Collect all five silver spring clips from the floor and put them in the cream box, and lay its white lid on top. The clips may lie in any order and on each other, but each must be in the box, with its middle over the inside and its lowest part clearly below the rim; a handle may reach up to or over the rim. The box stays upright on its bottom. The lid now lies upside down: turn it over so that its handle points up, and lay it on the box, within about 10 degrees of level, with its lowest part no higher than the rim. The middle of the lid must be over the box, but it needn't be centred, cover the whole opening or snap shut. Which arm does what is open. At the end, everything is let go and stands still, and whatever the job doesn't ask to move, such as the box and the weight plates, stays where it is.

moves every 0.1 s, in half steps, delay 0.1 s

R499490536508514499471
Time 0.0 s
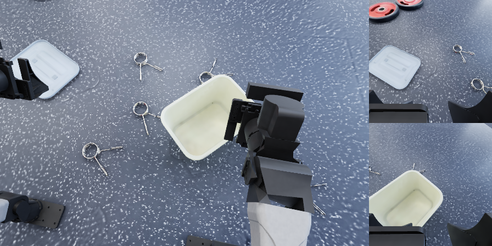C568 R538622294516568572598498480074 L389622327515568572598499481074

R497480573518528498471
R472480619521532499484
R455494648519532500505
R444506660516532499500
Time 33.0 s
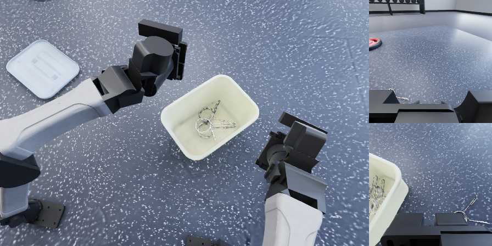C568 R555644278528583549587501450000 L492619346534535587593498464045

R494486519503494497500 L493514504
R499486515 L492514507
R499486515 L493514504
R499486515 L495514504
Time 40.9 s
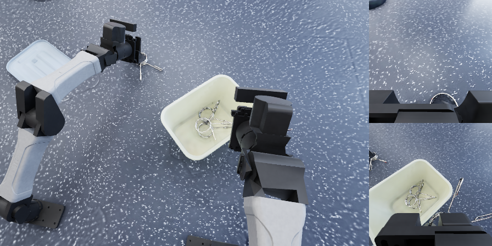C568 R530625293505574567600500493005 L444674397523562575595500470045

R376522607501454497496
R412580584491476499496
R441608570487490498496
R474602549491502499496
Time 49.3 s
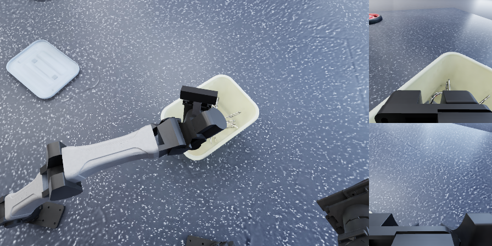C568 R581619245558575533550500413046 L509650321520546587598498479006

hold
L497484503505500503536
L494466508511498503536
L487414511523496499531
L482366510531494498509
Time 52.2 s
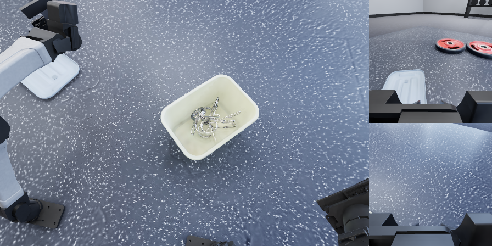C568 R581620245558575533550500413046 L383636389432532566569500572042

L396578586500490494500
L413602580501492489500
L448616558496498489500
L479622539494502489500
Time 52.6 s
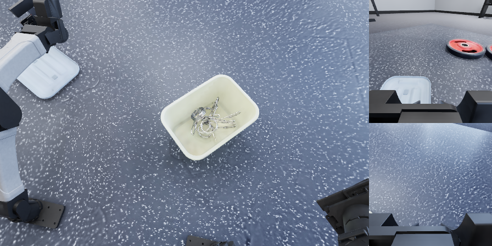C568 R581620245558575533550500413046 L362648401426534557560498580042

L500606519494506489500
L515586518499508490500
L516558518503506491500
L513548515504506492500
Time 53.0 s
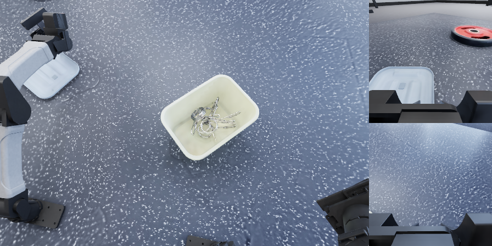C568 R581620245558575533550500413046 L359665403426540555560501580042

L512548511500504494500
L511550507498504494500
L511540507499504496500
L510526505
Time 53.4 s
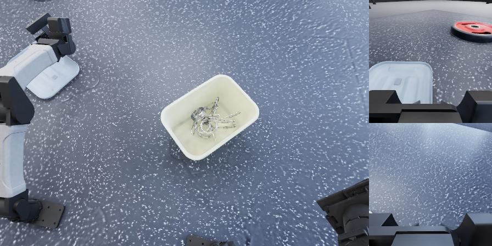C568 R581620245558575533550500413046 L359671404427542554560500580042

L509512508503504497500
L509506508503504497500
L509506508503504497500
L509506508503504497500
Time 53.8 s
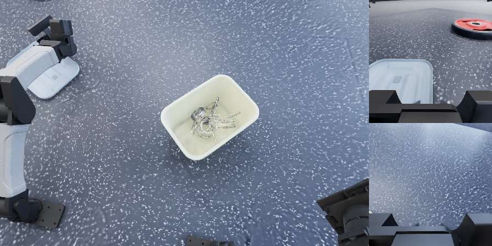C568 R581620245558575533550500413046 L359673403428543554560501580042

L508506506
L508506504
L504508499
L501508497
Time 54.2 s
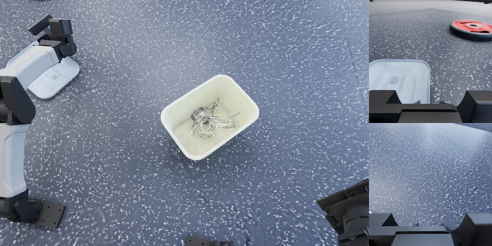C568 R581620245558575533550500413046 L360672405429542556561498579042

L501510496
L500508494
L498508494
L498506494
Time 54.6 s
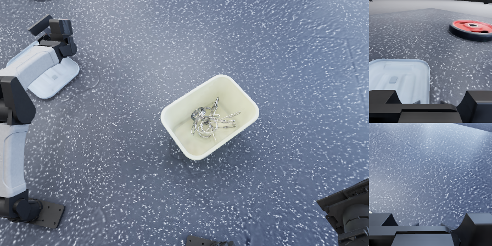C568 R581620245558575533550500413046 L360673405429542556561498579042

hold
hold
hold
hold
L500504500500500500460
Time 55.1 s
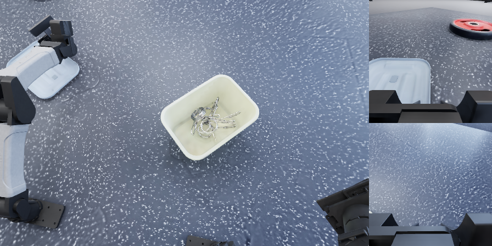C568 R581620245558575533550500413046 L360674404429543556561499579042

L500508500498500501460
L500508500500500500472
L501508502500500500493
L501508502
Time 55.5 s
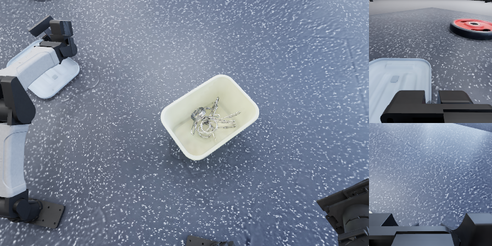C568 R581620245558575533550500413046 L360674404429543556561499579000

L501508502
L502508499498502501500
L503508497496502499499
L519462513515506489499
L535416528533512478499
L559370518551520462499
L582326506565528449499
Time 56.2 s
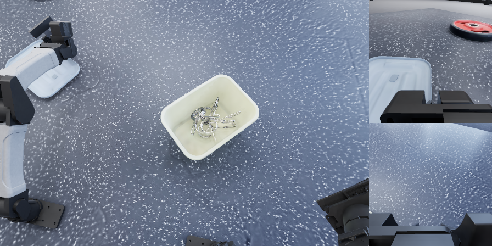C568 R581620245558575533550500413046 L360674404430543558561495579001

L605294492578534436499
L618266492592536429499
L627268483592538423499
L630280471589540420499
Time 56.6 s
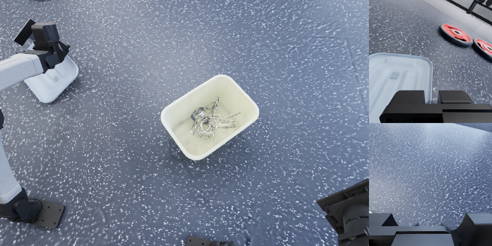C568 R581620245558575533550500413046 L371660396450544575565461566001

L630300459581540420499
L630314446573542421498
L635324436564544421498
L636326427559546423498
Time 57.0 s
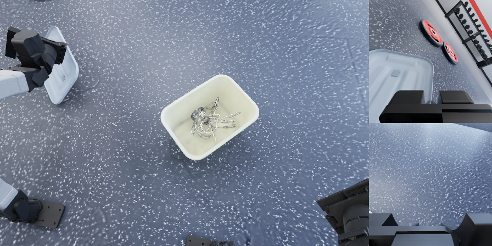C568 R581620245558575533550500413046 L386645387478534591553425540002

L636328421552548423498
L634330415547548425498
L629336413539548428498
L625342407532548432498
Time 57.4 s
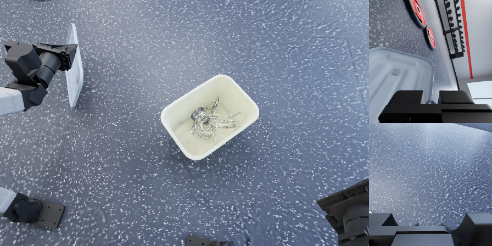C568 R581620245558575533550500413046 L405634375506522597530407519002

L623350406523546444498
L618358404516546453498
L614358401512546466498
L611364397509546476499
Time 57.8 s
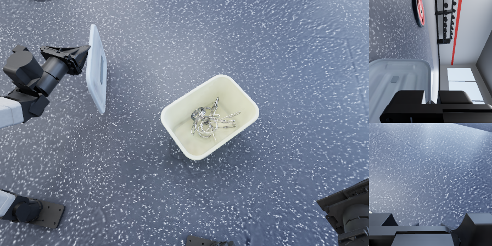C568 R581620245558575533550500413046 L424622363532513594510401510001

L604364396506546485499
L603360398504546488499
L604346400507546489499
L600332397510544486499
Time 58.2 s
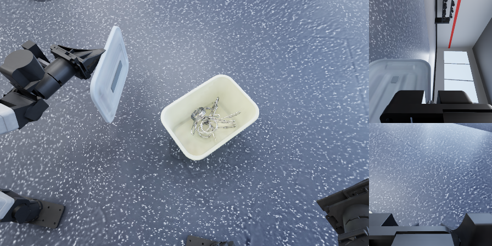C568 R581620245558575533550500413046 L441611349553512584507401510001

L599330391509544484499
L597334387509544482499
L597342385506544481499
L594348384504544480499
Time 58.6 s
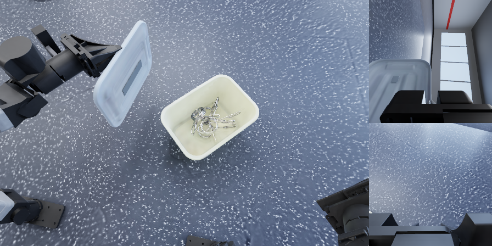C568 R581620245558575533550500413046 L460594336572507569504400507001

L597358385499546479499
L600374389497546478499
L605400393492546482499
L608422394487544485499
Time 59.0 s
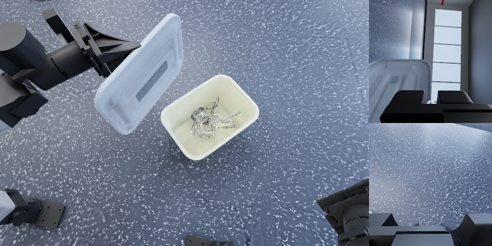C568 R581620245558575533550500413046 L477576319587498550495400505001

L610434394485544486499
L607434392487544485499
L605440391491542486499
L605444391493542485499
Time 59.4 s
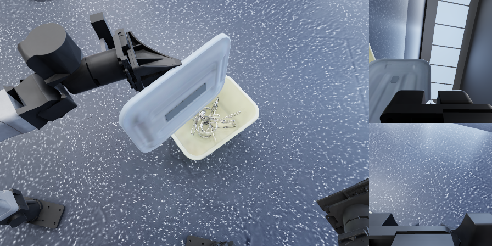C568 R581620245558575533550500413046 L498572304596497528493401513001

L605456399497538484499
L605466406501536483499
L599496431503526482499
L592514454506520481499
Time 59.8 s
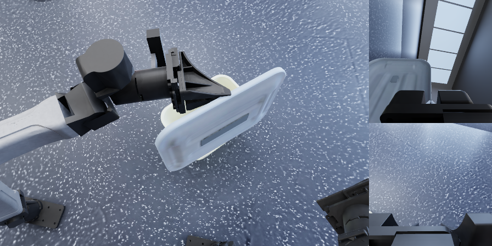C568 R581620245558575533550500413046 L519574289600494508493402518001

L572534482504510482499
L557540500505504484499
L532524508505500484499
L519502506504500482499
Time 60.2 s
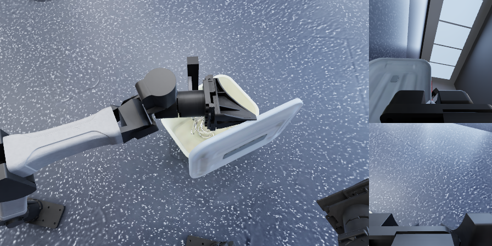C568 R581620245558575533550500413046 L533593287600498502497402520001

L507478502506500479499
L500470500506498481499
L497468497505498484499
L497474497503498489499
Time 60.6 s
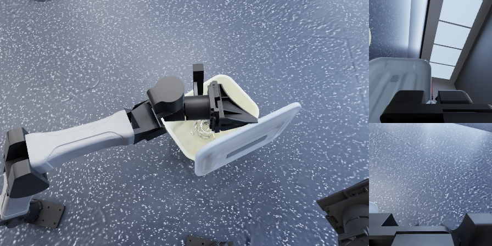C568 R581620245558575533550500413046 L536599288600496502496402519001

L497474499501498489499
L497472499501498491499
L497470497501498489499
L497472497501498491499
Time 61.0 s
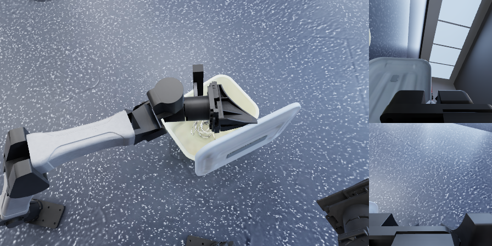C568 R581620245558575533550500413046 L536599288600495502495402519001

L497472499501498491499
L497468499501498491499
L497470497501500491499
L497472497501500491499
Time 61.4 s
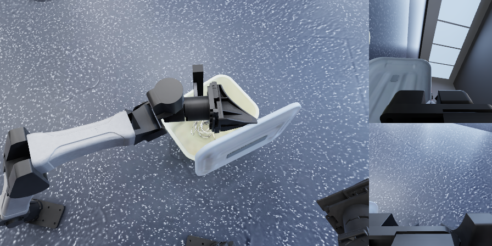C568 R581620245558575533550500413046 L536599288600494502494402519001

L499476496502500493499
L499480496
L499484498
L499486498
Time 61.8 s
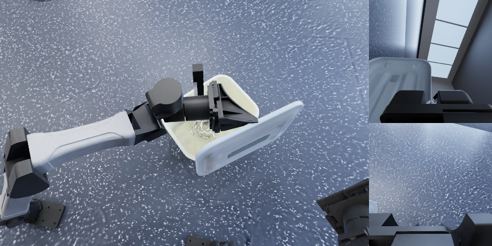C568 R581620245558575533550500413046 L536598288600492502492402519001

L498488501
L498486501
L498488501
L498488501
L498488501
L498490501
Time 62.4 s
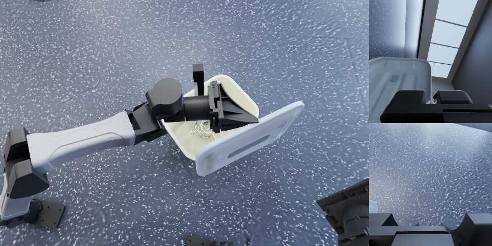C568 R581620245558575533550500413046 L536597288600491501491402519001

L498494501
L498496501
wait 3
L481486532501484496499
L465474565499470490499
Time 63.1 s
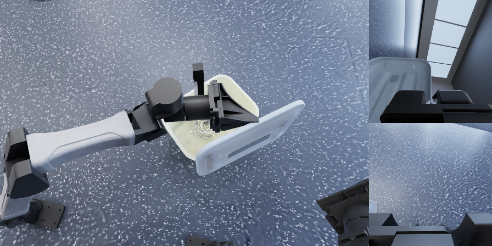C568 R581620245558575533550500413046 L536596288600491502491402518001

L441476577494474487499
L422474577489484487499
L413484588491492486499
L414498590494496487499
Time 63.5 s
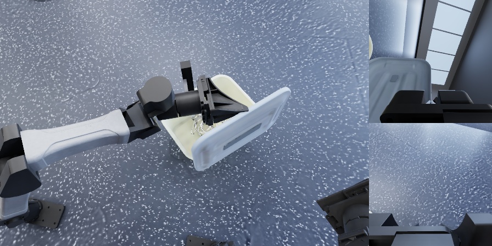C568 R581620245558575533550500413046 L530598297599489513487403521001

L418516582499502490499
L424530570502506493499
L429542564504506494499
L432556563507506496499
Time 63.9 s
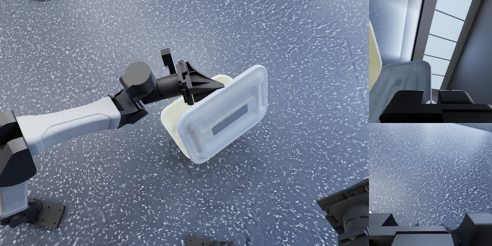C568 R581620245558575533550500413046 L519601313597486518482404523002

L439584565506504498498
L448610566
L456630563499502504498
L458642563496500506497
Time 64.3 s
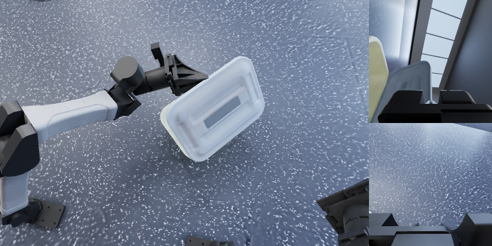C568 R581620245558575533550500413046 L511608322597482516479404520003

L463632554496498508497
L470628544494498508496
L475618534493498511496
L480614528493500511496
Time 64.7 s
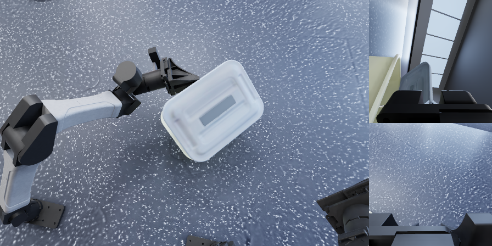C568 R581620245558575533549500413046 L507619329597481516478405520004

L483608525492500513496
L484608522492498513496
L487596517492500513495
L490584514492500513495
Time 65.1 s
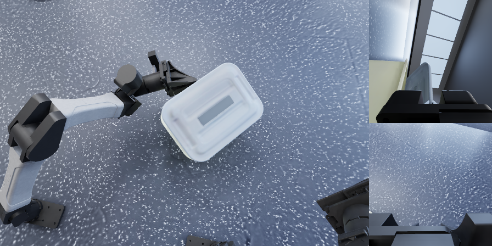C568 R581620245558575533549500413046 L506625331597481517478405521005

L489578512492500513495
L491576511492500513495
L491576511492500513495
L491576511492500513495
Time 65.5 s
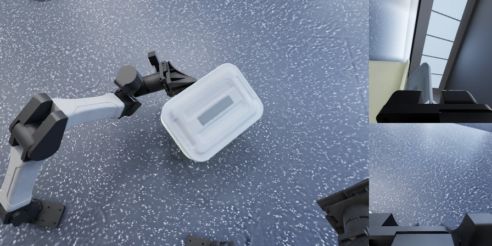C568 R581620245558575533550500413046 L506626331597481517478405521005

L491572509492500513495
L493556504493500511495
L498530501498500507495
L501506497
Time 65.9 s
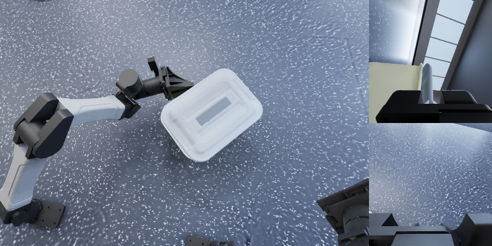C568 R581620245558575533550500413046 L504635333597487518482405524005

L503496497
L503496497
L503496497
L503496497
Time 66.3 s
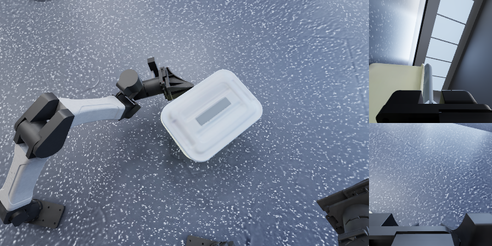C568 R581620245558575533549500413046 L504635333597487519483404523005

L503496497
L503496497
L501496497
L501494497
L501494497
L501492497
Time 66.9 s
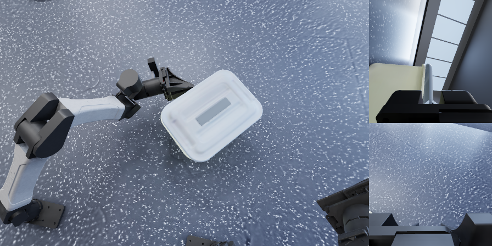C568 R581620245558575533549500413046 L504636333597488519484404524005

L499492498
L499490498
L499490498
L499492498
L500490500
L500494500499500498515
L500496500502500499515
L478508510509504508514
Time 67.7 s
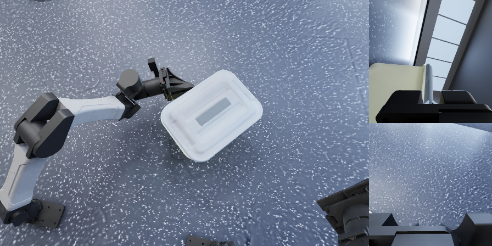C568 R581620245558575533549500413046 L504636333598488519484404524013

L457522517516510518500
L427510533525508523500
L401496552530502528500
L397476551531498523500
